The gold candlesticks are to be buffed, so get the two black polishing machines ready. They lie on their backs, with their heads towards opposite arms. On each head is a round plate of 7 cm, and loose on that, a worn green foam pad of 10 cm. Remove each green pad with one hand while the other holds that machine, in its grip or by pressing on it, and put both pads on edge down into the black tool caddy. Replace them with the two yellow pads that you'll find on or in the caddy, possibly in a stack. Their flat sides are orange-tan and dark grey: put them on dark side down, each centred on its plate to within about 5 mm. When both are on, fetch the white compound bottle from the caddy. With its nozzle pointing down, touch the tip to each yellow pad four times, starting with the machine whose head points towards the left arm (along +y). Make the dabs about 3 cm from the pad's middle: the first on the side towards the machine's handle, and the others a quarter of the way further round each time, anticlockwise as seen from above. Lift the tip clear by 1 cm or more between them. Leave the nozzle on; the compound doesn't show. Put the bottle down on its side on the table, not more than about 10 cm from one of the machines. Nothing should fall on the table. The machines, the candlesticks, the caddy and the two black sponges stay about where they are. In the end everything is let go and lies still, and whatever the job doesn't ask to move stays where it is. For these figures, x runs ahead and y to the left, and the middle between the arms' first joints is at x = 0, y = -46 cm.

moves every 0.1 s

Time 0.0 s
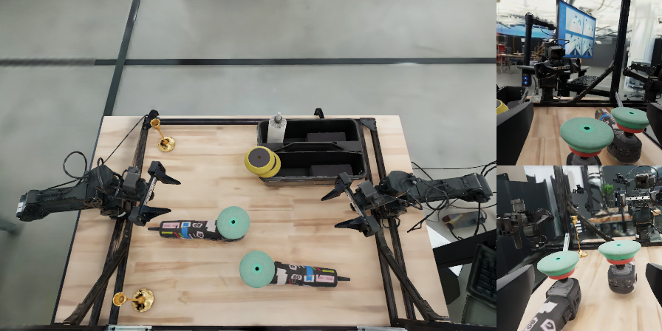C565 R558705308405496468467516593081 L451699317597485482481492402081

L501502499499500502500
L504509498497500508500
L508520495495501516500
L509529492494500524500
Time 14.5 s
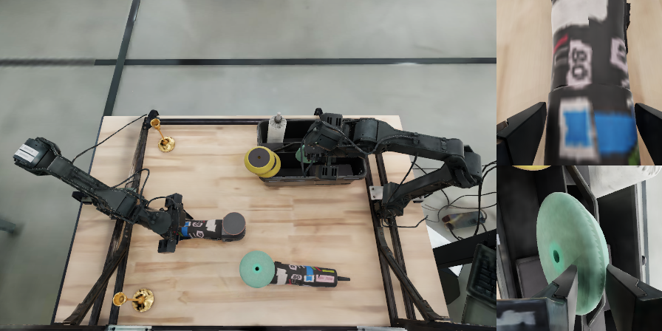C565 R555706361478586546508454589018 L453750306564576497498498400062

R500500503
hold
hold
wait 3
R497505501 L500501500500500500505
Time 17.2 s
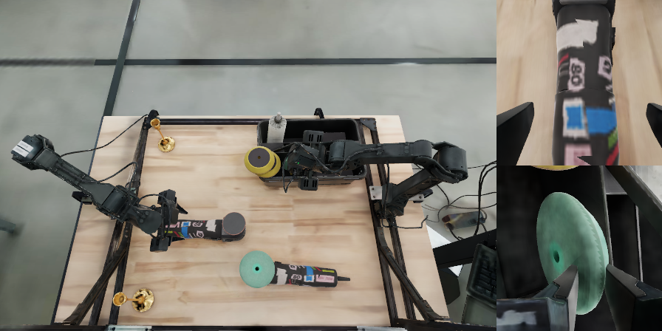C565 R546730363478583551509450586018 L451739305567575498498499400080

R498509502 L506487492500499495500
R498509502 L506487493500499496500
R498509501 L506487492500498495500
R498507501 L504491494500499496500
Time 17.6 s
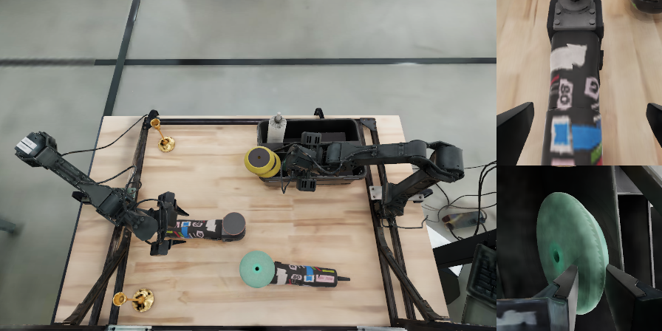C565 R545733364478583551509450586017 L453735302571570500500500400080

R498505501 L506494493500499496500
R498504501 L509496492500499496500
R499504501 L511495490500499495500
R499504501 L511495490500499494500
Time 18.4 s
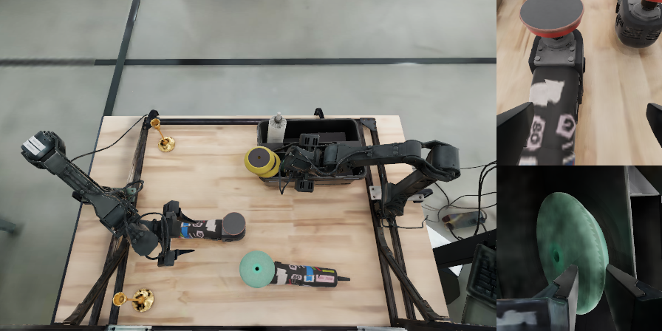C565 R544736364478583551509450586017 L461731295580560502503500400080

L510498490500499495500
R500501500 L511498490500499495500
L511499490500499495500
L512498489500499495500
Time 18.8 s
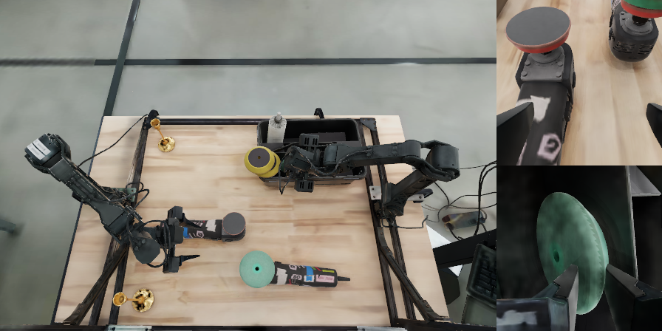C565 R544736364478583551509450586017 L465731291584555503504501400080

R500501500 L512498490501498495500
L511498490501498495500
L507498494500499496500
R500501500500500500514 L507499494500499496500
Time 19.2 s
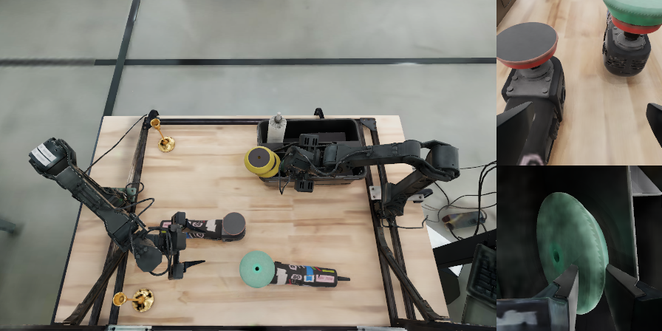C565 R544737364478583551509450586018 L469731288587549505506501400080

R500501500500500500506 L509501493500499496500
L512500490500499495500
L512500490500499495500
L512500490500499495500
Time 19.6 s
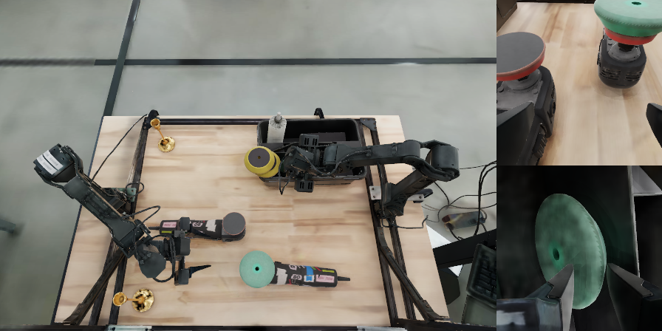C565 R544737364478583551509450586023 L474731284590544507507501400080

L511500491500499494500
L511500491501499494500
L508500493501499496500
R500498500 L509500494500499497500
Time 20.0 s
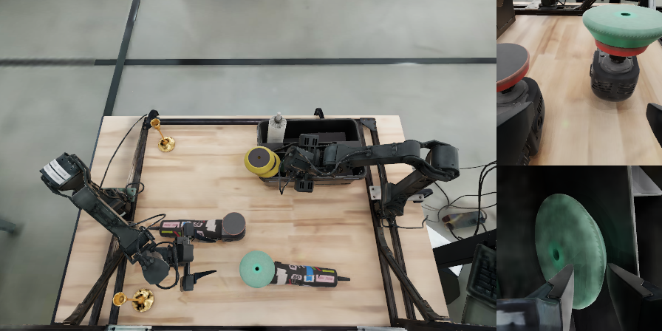C565 R544737364478583551509450586023 L477731281592538508508501400080

R500497499 L510502492500499496500
R500496499 L512503491500499495500
R500496500 L512503491500499494500
R500497500 L512503491500499494500
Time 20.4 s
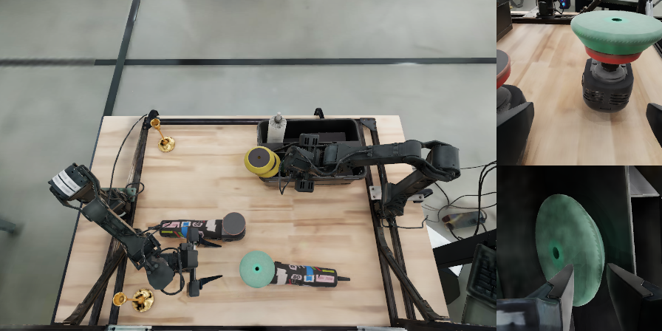C565 R544736364478583551509450586023 L482733278595531509509500400080

R500497499 L511503491501499495500
R500497499 L511503492501499495500
R501493499 L511504493500499495500
R501489499 L511506494500498495500
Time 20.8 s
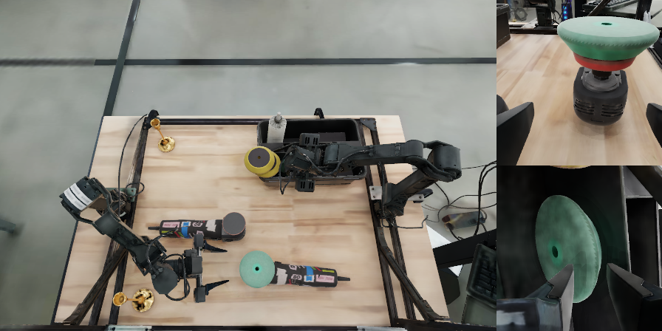C565 R544734363478583551509450586023 L487735275596524511511501401080

R501487498 L511507494500498495500
R501487498 L511507494500499494500
R502489498 L511506494500499494500
R501490498 L510506495501499495500
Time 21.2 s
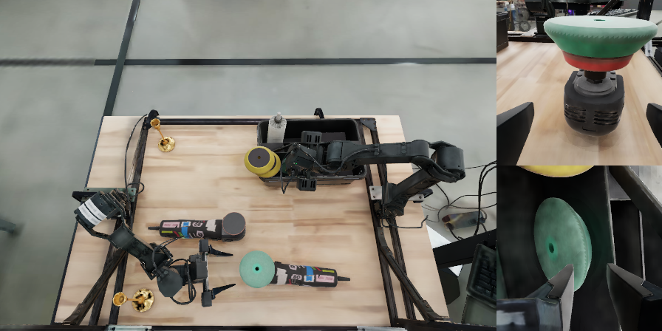C565 R545729363478583551509450586023 L491738272598517512512500401080

R501492499 L508505496501499497500
R500492498499501501500 L505504498500499498500
R500491497 L503503498500500498500
R500491497499501502500 L503502499
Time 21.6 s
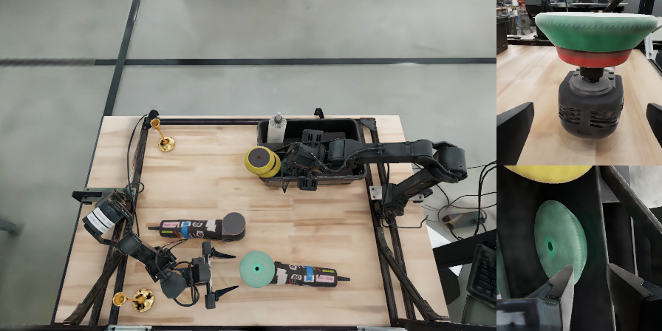C565 R545726362478583551510450586023 L493739271598514513513500401080

R500493496 L503502499500500498500
R500493497500501502500 L503502499
R500493497 L502502498
R500494497499501501500 L502502499500499499500
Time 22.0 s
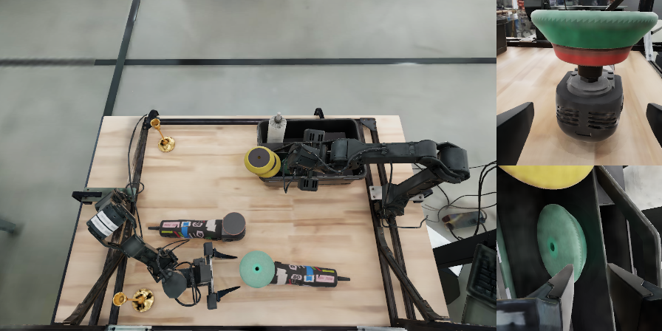C565 R545724360477583550512451586023 L494740271598512513513500401080

R500495498 L502502499
R499495498500500501500 L502501500
R500495498500500502500 L501501499500500499500
R500496499
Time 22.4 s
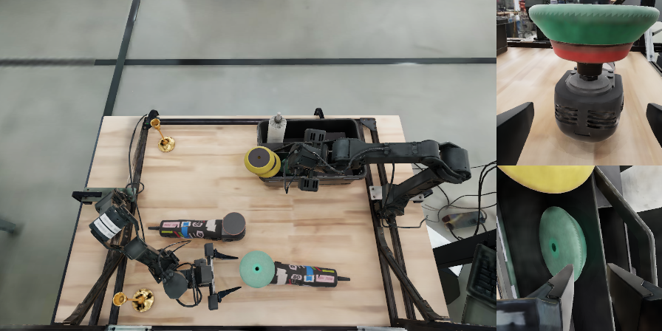C565 R545722359476583550512452587023 L495741271598511514514500401080

R500497499499501501512
R499497497499501502512
R499496496499501503508
R499496497
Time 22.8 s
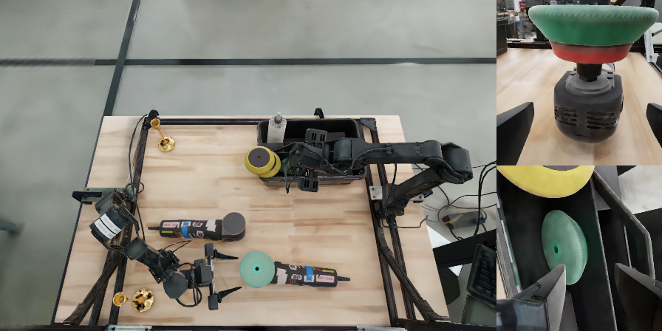C565 R544720358474583549515453587035 L495741271598511514514500401080

R500497497499501502500
R500496497499502502500
R500497497499501502500
R499498498499501502506
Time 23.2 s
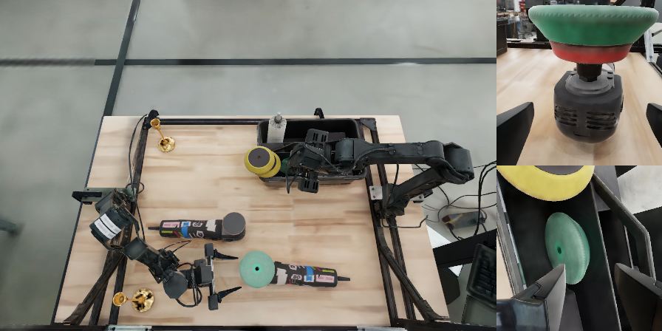C565 R544719357473583549517455587036 L495741271598511514514500401080

R499499499500500501506
hold
hold
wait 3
R499500499499501501500
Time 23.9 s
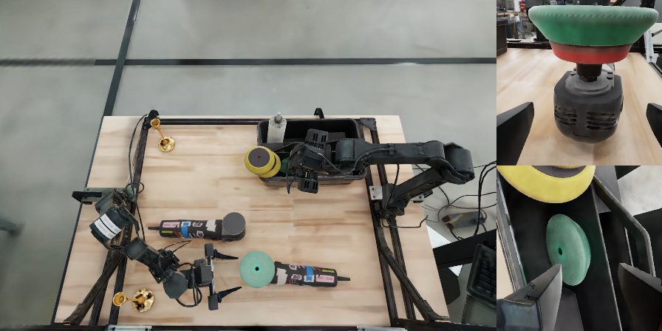C565 R544719357472583548518455587040 L495741271598511514514500401080

R496501496498501503500
R492503491496503506500
R487505486494504510500
R483505481492505513500
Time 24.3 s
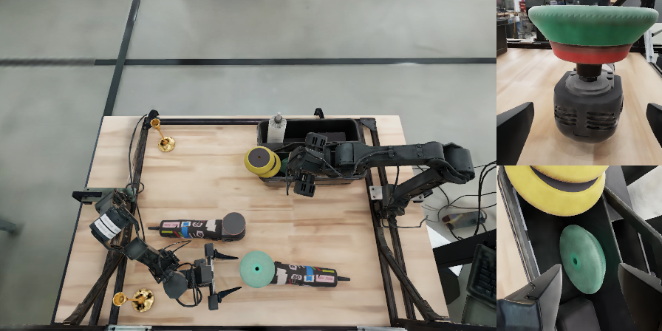C565 R540721353466583545526462589040 L495741271598511514514500401080

R480507477490506515500
R478506472488507517500
R478507468485507518500
R478506464482507518500
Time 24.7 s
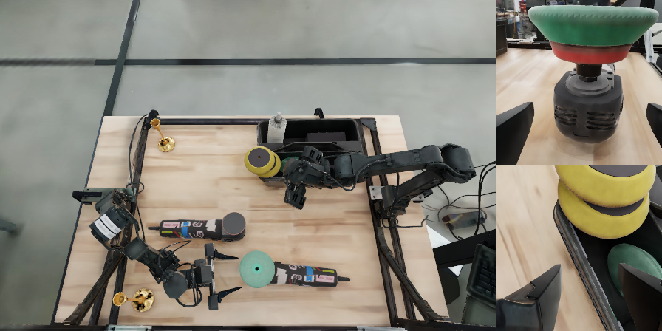C565 R532723341451580535541486590040 L495741271598511514514500401080

R478505460480507519500
R479504457478507518500
R482504455476507517500
R485502453474506516500
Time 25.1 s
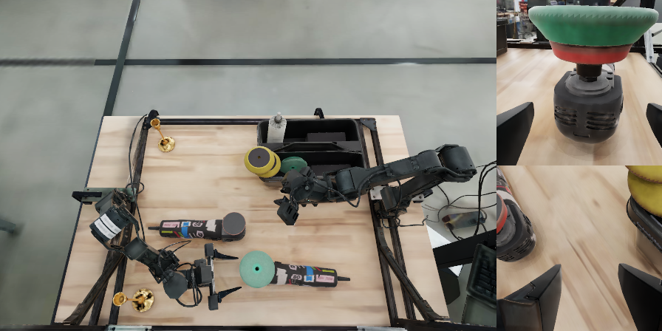C565 R524725324434573517549525584040 L495741271598511514514500401080

R488501451472505514500
R491499451471504512500
R495498452472503510500
R498497454472502508500
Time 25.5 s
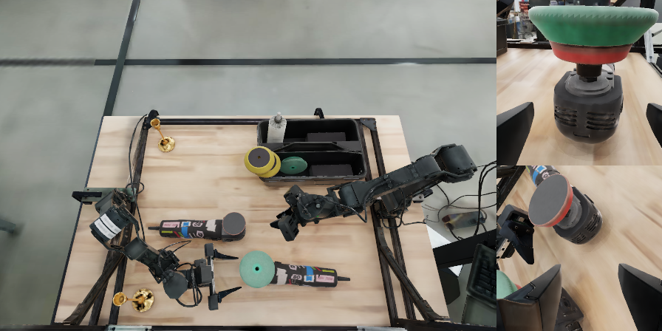C565 R521725305423564494547561564040 L495741271598511514514500401080

R501496456473501506500
R504497459475500504500
R506496463477499503500
R507496468479499502500
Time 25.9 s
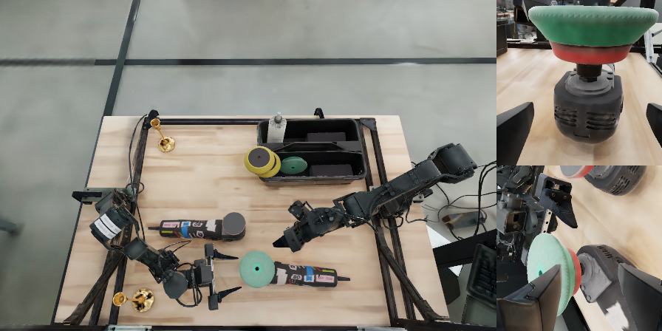C565 R523723289420554475543582538040 L495741271598511514514500401080

R507496473482499501500
R507496478485499500500
R505498484490499499500
R503499491494499499500
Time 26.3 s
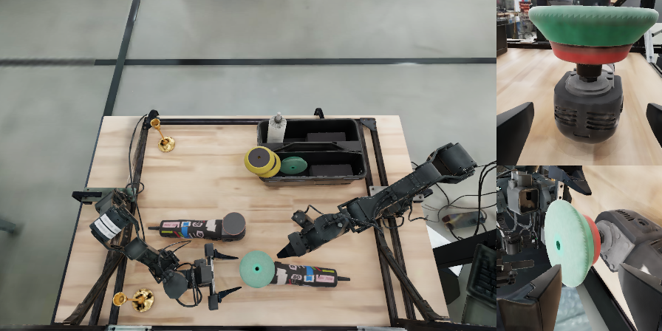C565 R525722281420549465543587523040 L495741271598511514514500401080

R501499496
hold
hold
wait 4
R498501499 L502504500
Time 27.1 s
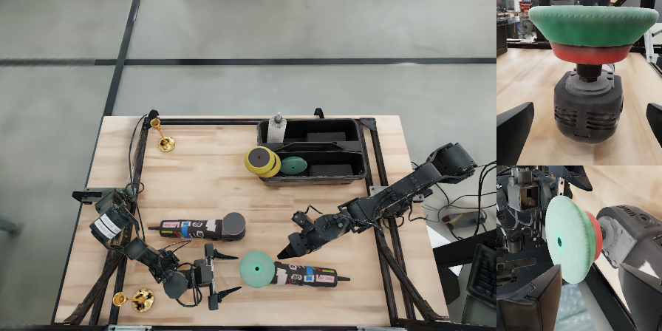C565 R525722281420548464543588522040 L495741271598511514514500401080

R497502498 L504507500
R495504497 L507510500
R493504497 L509511501
R492505496 L510511500
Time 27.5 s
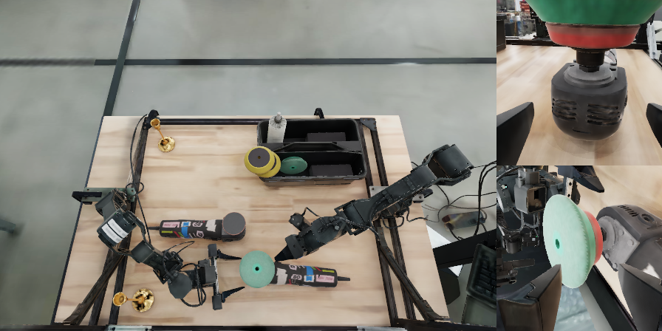C565 R523723279420548464543587522040 L498745271598511514514500401080

R495503498 L507507500
R495504498 L509504501
R493504497 L512503501501501500500
R491505496 L515503502
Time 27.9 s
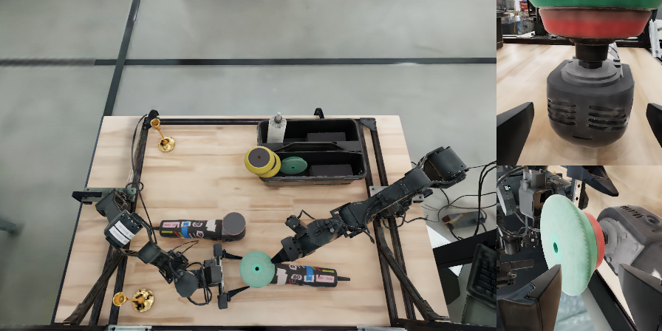C565 R520725278421548464543587522040 L502747272598511514514500401080

R495503497 L509503501
R494504497 L509502501
R490505496 L512501501
R492504497 L511501502
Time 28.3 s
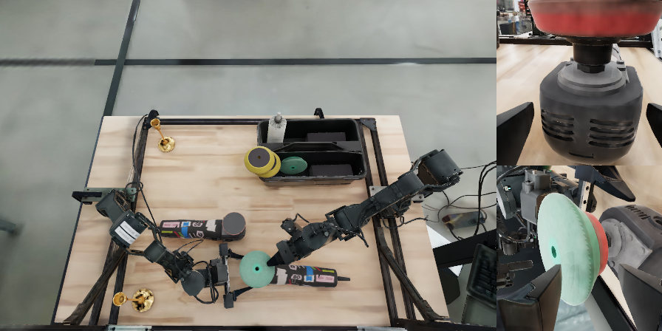C565 R518727276421549463543587523040 L506748272598511514514501401080

R494503498 L506501501
R495503498 L503501500
R496502499500500500474 L503500500500500500486
R499501500500500500474 L501500500500500500486
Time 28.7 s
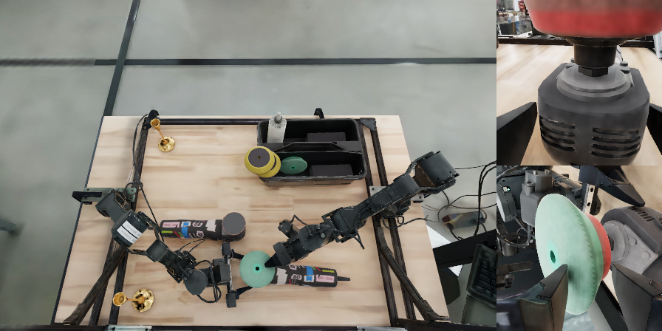C565 R516727276420548463543588522024 L507748272598511514514501401074

R500500500500500500470 L500500499500500500484
R501502500500500500482 L500500500500500501487
R501502500500500500483 L500500500500500500488
R501502501501500499483 L500501500500500500488
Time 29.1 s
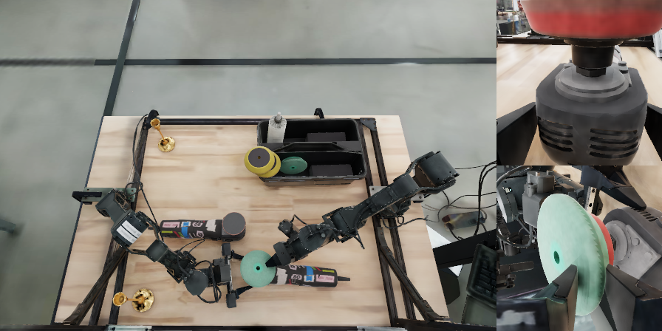C565 R516727276420548463542588522018 L507748272598511513513501401072

hold
hold
hold
R501495501
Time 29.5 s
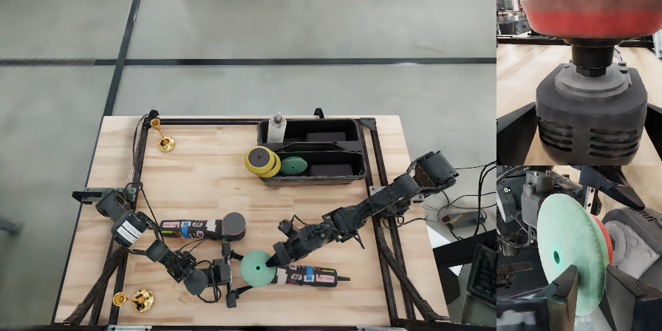C565 R516727276421548463543587522018 L507748272598511513513501401072

R502490501
R502486501
R502483500
R502482501
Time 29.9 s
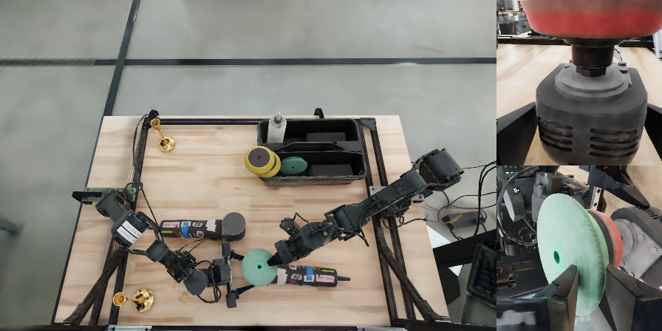C565 R517723276421549464544587523018 L507748272598511514514501401072

R502483501
R501488500
R502488501501500501490
R503486504503500501490
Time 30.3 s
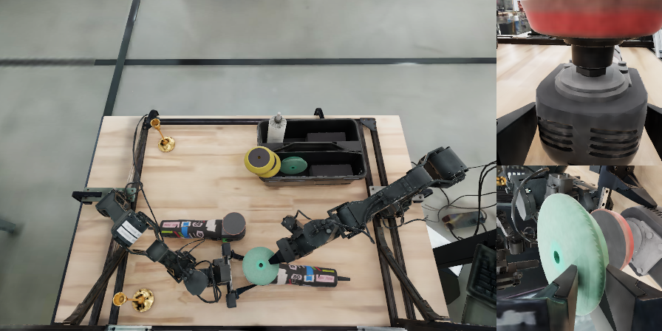C565 R518718277421549464544587524018 L507748272598511514514501401072

R504484504504500500490
R502486504504500500490
R503488506506500500490
R504489509509500499490
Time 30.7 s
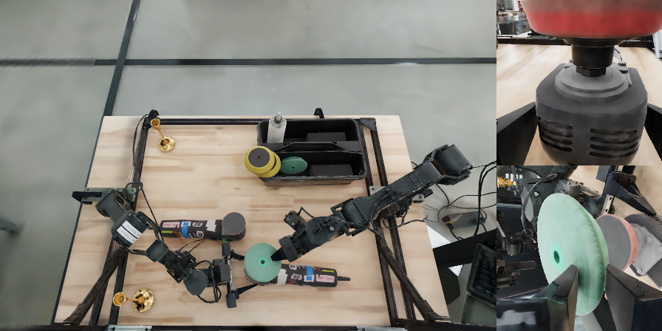C565 R519714279421553468544584530018 L507748272598511514514501401072

R505489510510500499490
R504490507508500500490
R503492506508499500490
R503492507508500500490
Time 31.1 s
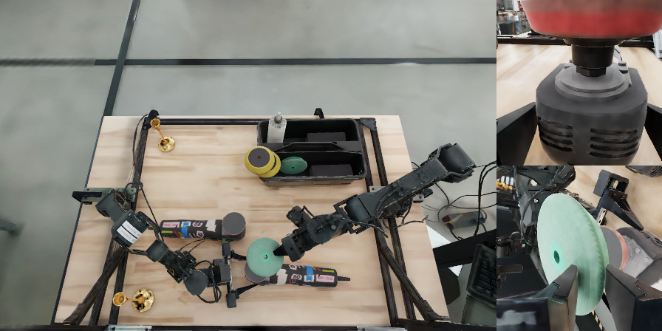C565 R521711282422557474545580541018 L507748272598511514514501401072

R503492507507500500490
R503493507506500500490
R503494506506499500490
R502495505505500500490
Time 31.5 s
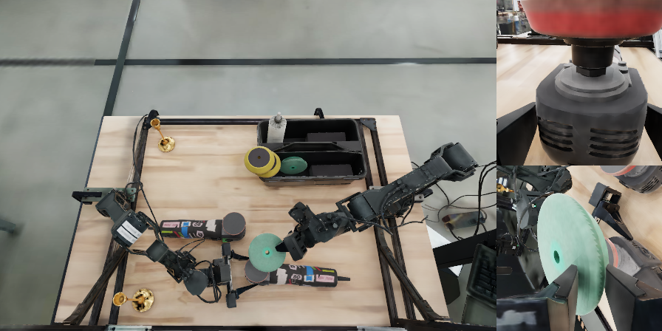C565 R522709285423560479545575548018 L507748272598511514514501401072

R501495504505500500490
R501495504505500500490
R501495504504500500490
R502495503504500500490
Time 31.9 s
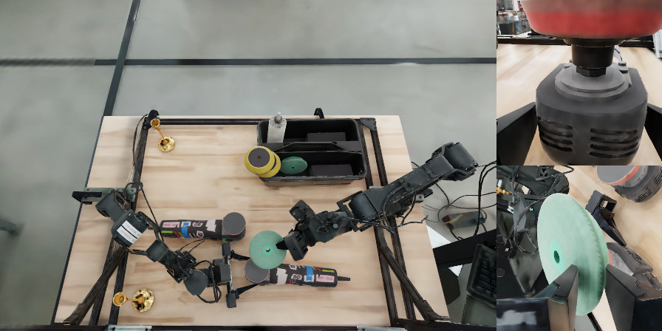C565 R522708287423562483546572552018 L507748272598511514514501401072

R502494503504500500490
R502494504504500500490
R502495503503500500490
R501495504504500500490
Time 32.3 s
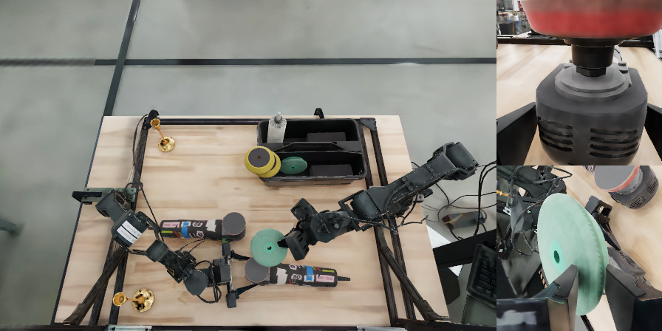C565 R523707288424563486546569556017 L507748272598511514514501401072

R501495503503500500490
R501495503503500500490
R501496503503500500490
R502495503504500500490
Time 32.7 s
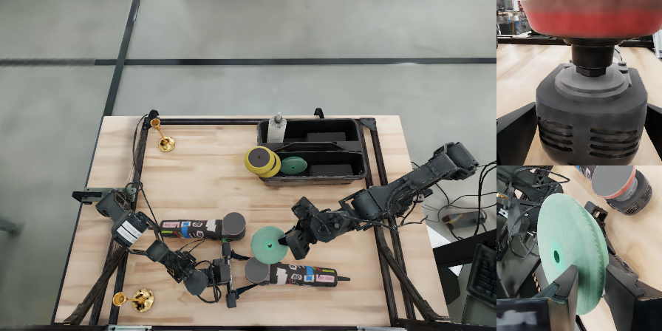C565 R524706289424564489547566559017 L507748272598511514514501401072

R501495503503500500490
R500497502
R500497500
hold
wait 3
